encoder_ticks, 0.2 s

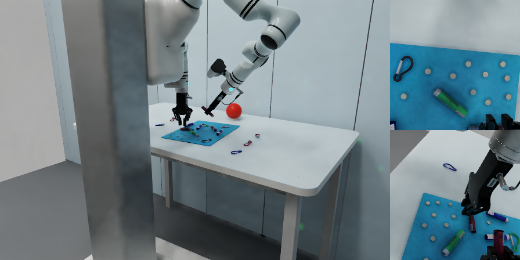R joints 22 87 -132 -87 -89 -43 86, 268 -54 110, 8 69 -72, 94 20 29, 12. L joints -43 -121 126 82 147 92 -75, 233 59 48, 0 0 -100, -23 97 0, 16. Camera -765 -737 390, 78 57 -28, 59 -81 -1
2297,3040,546,1053,1037,1564,3023,12,1562,670,3481,2983,3720,3093,1190,16

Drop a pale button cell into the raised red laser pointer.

2159,3087,657,1185,1299,1476,2747,0,1557,659,3496,2948,3725,3063,1190,15
